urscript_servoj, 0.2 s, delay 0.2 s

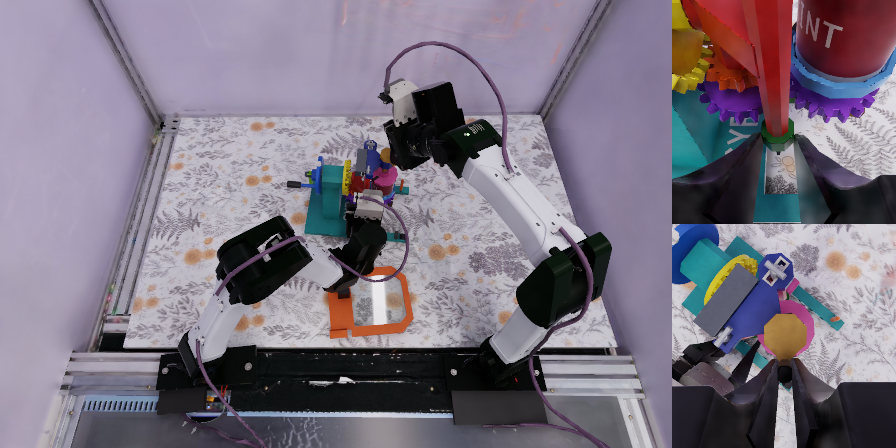R joints 26 94 95 -45 -5 -5, 389 -95 268, 62 41 -67, 56 -83 1, 12. L joints -63 125 59 48 -52 -12, 377 -38 70, 98 -8 -16, -9 -100 -2, 22. Camera -194 15 965, 51 2 -86, 1 -100 -1
servoj([0.4503, 1.6410, 1.6537, -0.7828, -0.0886, -0.0882]) # right
rq_move(220) # right
servoj([-1.0953, 2.1790, 1.0234, 0.8321, -0.9049, -0.2107]) # left
rq_move(187) # left

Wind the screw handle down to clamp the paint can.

servoj([0.5106, 1.6434, 1.6477, -0.7546, -0.0125, -0.0584]) # right
rq_move(235) # right
servoj([-1.0940, 2.1790, 1.0234, 0.8343, -0.9021, -0.2107]) # left
rq_move(255) # left
